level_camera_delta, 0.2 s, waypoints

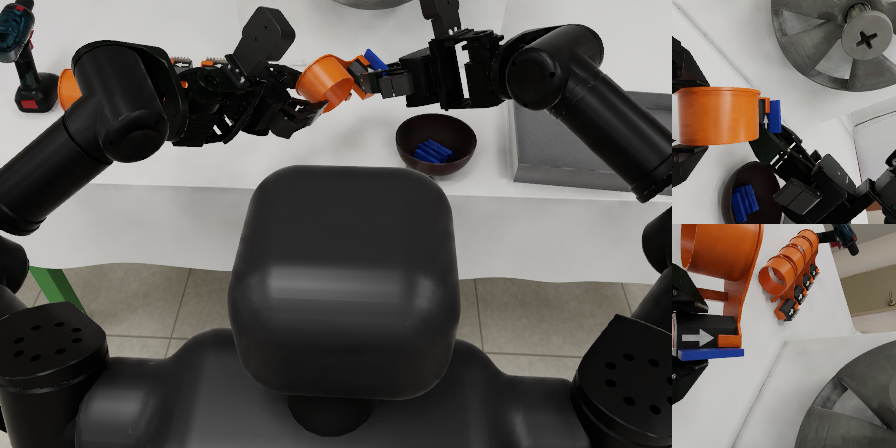R 52 553 826, -68 42 60, 70 14 70, 39. L -48 534 756, 60 38 71, 61 36 -71, 47. Camera 685, -1 74 68, 100 2 0

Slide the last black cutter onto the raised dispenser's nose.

R500498501500500500511 L501501499500501500454
